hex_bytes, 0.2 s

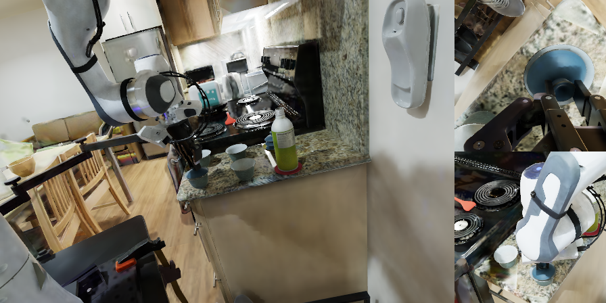R -183 315 696, 4 99 13, -68 -7 73, 27. Camera 393, -9 38 92, 97 23 0

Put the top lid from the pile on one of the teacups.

8008008007F97FD803FFD
